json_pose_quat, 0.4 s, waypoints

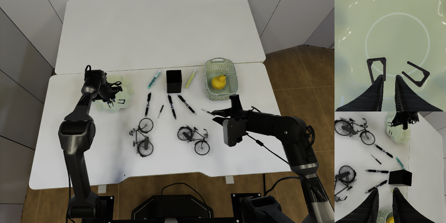R 267 -142 344, 43 62 -65, 75 15 64, 14. L 487 293 49, 5 -4 -100, 35 -93 6, 11. Camera 3 14 960, 42 0 -91, -1 -100 -1
{"right": {"position": [0.267, -0.142, 0.344], "rotation": [0.011, 0.502, 0.758, 0.417], "gripper": 0.014}, "left": {"position": [0.487, 0.293, 0.049], "rotation": [0.025, 0.983, 0.179, 0.022], "gripper": 0.011}}

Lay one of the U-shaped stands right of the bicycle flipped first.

{"right": {"rotation": [0.010, 0.501, 0.759, 0.416], "gripper": 0.016}, "left": {"position": [0.481, 0.298, 0.015], "rotation": [0.007, 0.983, 0.181, -0.011], "gripper": 0.010}}
